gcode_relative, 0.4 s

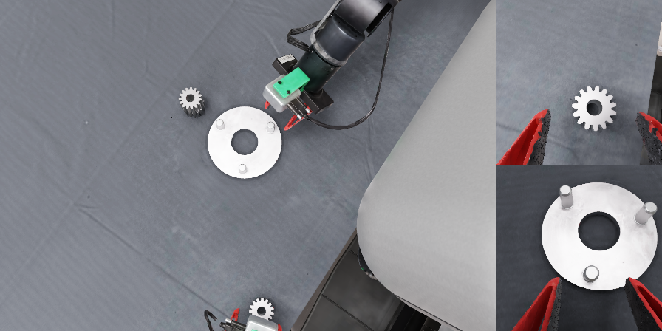R 303 -123 66, 18 61 -77, 96 -29 0, 44. L 150 198 59, 15 -63 -76, -97 -23 0, 63. Camera 221 111 784, 11 -17 -98, -84 -54 0

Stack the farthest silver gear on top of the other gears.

T1 G91 G1 X0.0 Y0.0 Z0.0 A0.0 B0.0 C0.0 S44.0
T2 G91 G1 X2.0 Y-14.9 Z-32.1 A0.0 B0.0 C0.0 S63.0
